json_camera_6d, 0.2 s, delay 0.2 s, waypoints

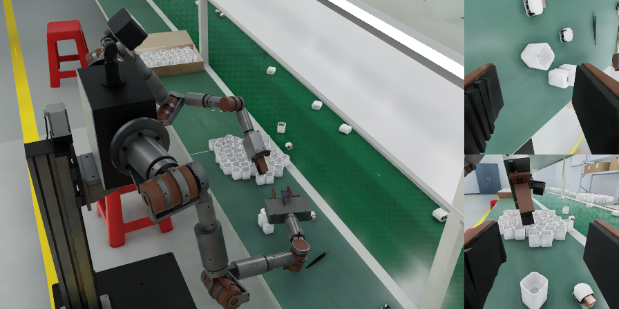R 176 134 1917, -14 -56 82, 99 -8 12, 50. L 120 61 2071, 34 93 -15, 16 -21 -96, 42. Camera 1342, 0 -83 -56
{"right": {"position": [0.176, 0.134, 1.917], "rotation": [-0.002, -0.826, -0.563, 0.990, -0.081, 0.115], "gripper": 0.050}, "left": {"position": [0.120, 0.061, 2.071], "rotation": [0.927, -0.302, 0.220, 0.161, -0.210, -0.964], "gripper": 0.042}}

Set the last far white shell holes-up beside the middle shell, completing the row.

{"right": {"position": [0.175, 0.135, 1.917], "rotation": [-0.001, -0.828, -0.561, 0.990, -0.080, 0.116], "gripper": 0.050}, "left": {"position": [0.115, 0.058, 2.081], "rotation": [0.933, -0.303, 0.195, 0.165, -0.122, -0.979], "gripper": 0.043}}
